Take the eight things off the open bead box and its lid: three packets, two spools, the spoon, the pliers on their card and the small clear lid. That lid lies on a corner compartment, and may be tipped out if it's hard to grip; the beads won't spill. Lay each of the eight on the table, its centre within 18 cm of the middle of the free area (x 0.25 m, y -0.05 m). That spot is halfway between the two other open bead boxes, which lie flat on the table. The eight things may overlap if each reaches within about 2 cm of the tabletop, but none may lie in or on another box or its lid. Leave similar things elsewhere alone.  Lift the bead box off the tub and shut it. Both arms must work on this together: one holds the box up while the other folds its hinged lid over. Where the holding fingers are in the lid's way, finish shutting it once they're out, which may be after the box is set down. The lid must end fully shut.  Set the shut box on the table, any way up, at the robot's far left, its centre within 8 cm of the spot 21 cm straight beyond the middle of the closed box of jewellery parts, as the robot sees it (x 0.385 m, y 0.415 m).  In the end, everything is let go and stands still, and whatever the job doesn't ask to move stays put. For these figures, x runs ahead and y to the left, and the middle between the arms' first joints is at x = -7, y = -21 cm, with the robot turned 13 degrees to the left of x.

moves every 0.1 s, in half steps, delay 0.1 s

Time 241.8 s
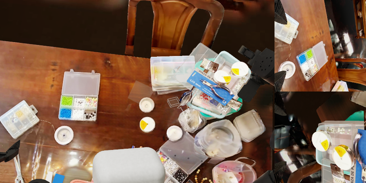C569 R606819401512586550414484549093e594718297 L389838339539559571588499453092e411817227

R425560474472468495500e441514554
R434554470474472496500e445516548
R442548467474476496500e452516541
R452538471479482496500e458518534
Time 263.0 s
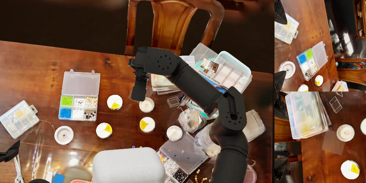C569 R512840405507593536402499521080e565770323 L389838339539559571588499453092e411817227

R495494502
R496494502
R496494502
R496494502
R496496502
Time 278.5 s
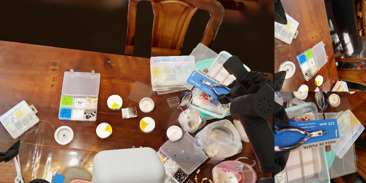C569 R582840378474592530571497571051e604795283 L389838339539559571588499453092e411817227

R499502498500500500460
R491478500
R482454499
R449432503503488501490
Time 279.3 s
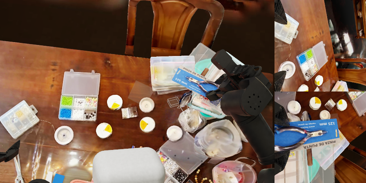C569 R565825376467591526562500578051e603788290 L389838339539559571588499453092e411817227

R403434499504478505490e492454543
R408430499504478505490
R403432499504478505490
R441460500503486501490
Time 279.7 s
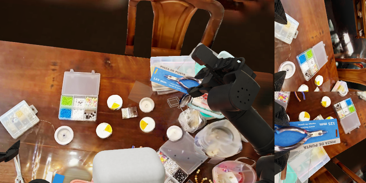C569 R546813375460589522550501587051e601782297 L389838339539559571588499453092e411817227

R481484502
hold
hold
hold
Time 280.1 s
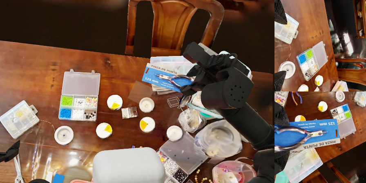C569 R541810375459589521546500589051e599780301 L389838339539559571588499453092e411817227

hold
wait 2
R493514499e497510497
R477556497499498498490e486534497
R453614488498494495490e468566492
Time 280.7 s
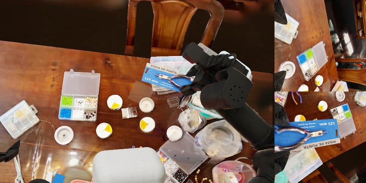C569 R540812376459589522546499589051e598782300 L389838339539559571588499453092e411817227

R426662471495490493490e453594483
R401694448493488494490e439612470
R378704420494488496490e426622452
R360696395496488500490e417624430
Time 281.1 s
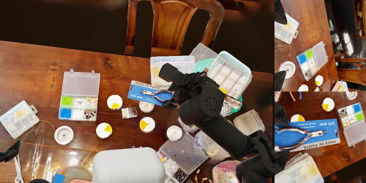C569 R525844371463591520541497591051e588800296 L389838339539559571588499453092e411817227

R347674375496488506490e413616411
R347644364498490510490e415598400
R357608368499494512490e420578397
R374572383499498512490e430558404
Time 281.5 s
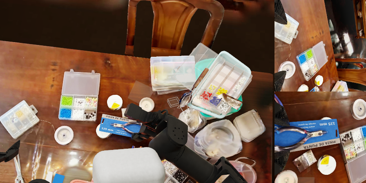C569 R495876349459589518535497594051e571821280 L389838339539559571588499453092e411817227

R403544409499500512490e445538424
R441522441499500507490e468520451
R481510476e489508479
R496500495
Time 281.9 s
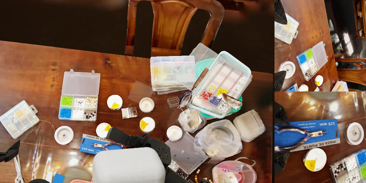C569 R479884334454587517535500594051e562828267 L389838339539559571588499453092e411817227

hold
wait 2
R500510500
R500518500
R501524497
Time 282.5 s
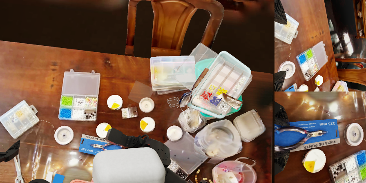C569 R478885333453587517534499594051e561828266 L389838339539559571588499453092e411817227

R503522503
R503522503e510498502
R503522503e513496505
R507512506500500500514
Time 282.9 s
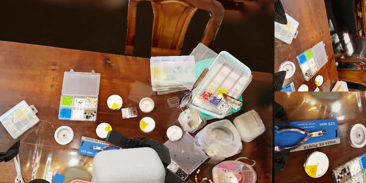C569 R478889333453587517535500594051e561828265 L389838339539559571588499453092e411817227

R503506501500500500512
R503504501500500500510
R503502503
R504502500
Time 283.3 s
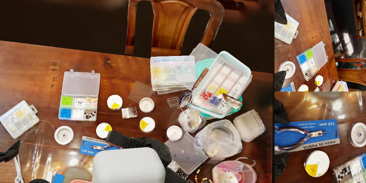C569 R478890333453586517534500594061e563828266 L389838339539559571588499453092e411817227

R504502500
hold
R515468504
R528436509499500498500
R554422529503498497490
R575428531502496495490
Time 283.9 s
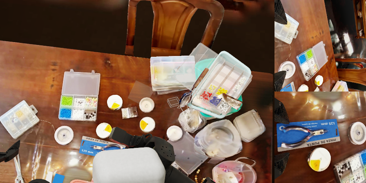C569 R483883334454587516535501594061e566826269 L389838339539559571588499453092e411817227

R589436533501496493493
R589432539504496494500
R592434540502496495500
R591434539502498495500
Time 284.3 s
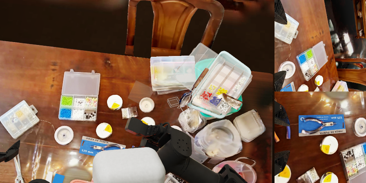C569 R500871338457589513531501595053e580819276 L389838339539559571588499453092e411817227

R593432542504498494500
R590432537502496495500
R592432540501498493500
R592432540501498493500
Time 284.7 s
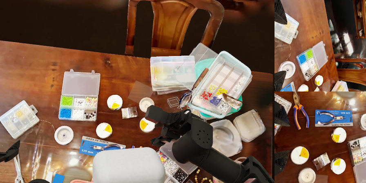C569 R519858344460591511528501596053e593808280 L389838339539559571588499453092e411817227

R589432544502498495500e544452505
R590434546502498495500e539452505
R588436551501498493500
R589434555501498493500
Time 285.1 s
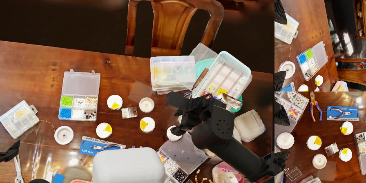C569 R536846351463593508525501597053e602798282 L389838339539559571588499453092e411817227

R585434559501498493500
R584434562501500493500
R579436566502500495500e520432526
R576438565501498493500e517430530
